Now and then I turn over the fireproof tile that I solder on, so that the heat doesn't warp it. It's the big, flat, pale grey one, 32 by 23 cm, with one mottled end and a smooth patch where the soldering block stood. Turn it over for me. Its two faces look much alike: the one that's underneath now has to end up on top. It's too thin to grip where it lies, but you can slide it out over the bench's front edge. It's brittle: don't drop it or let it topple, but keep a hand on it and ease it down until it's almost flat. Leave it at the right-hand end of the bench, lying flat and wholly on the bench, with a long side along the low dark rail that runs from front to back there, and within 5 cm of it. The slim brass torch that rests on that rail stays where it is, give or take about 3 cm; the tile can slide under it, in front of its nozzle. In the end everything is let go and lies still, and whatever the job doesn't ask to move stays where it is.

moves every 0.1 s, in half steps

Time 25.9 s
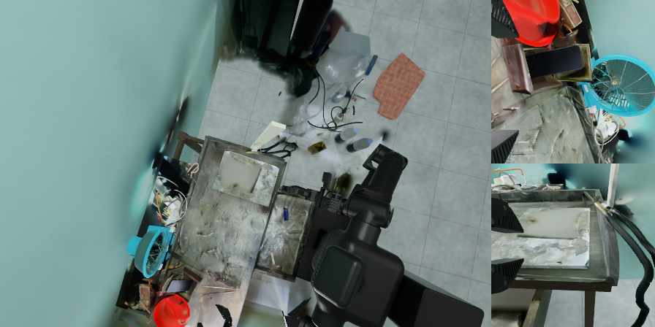C584 R549827253419555521553584486034e651763285 L458806114441557557569499572108e575791088

hold
hold
hold
hold
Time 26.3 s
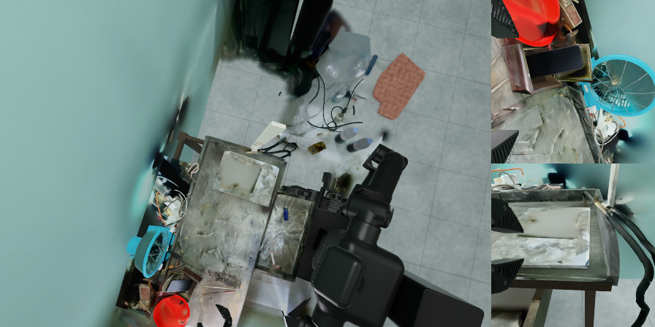C584 R549827253419555520553583486034e651763285 L458806114441557557569499572108e575791088

hold
hold
hold
hold
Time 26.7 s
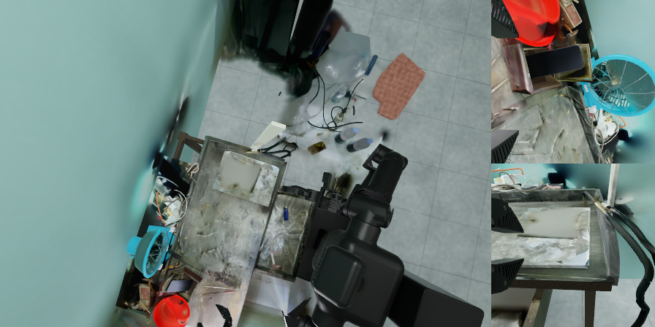C584 R549827253419555520553583486034e651763285 L458806114441557557569499572108e575791088

hold
hold
hold
hold
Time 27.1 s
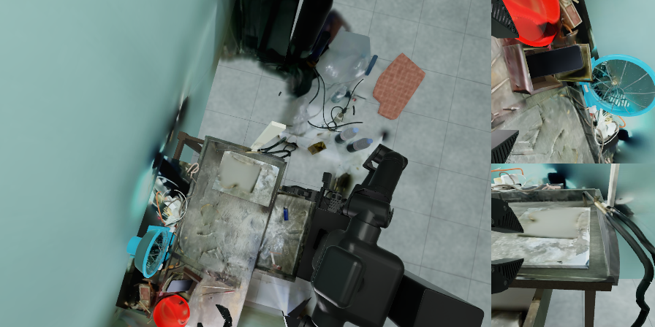C584 R549827253419555520553583486034e651763285 L458806114441557557569499572108e575791088

done
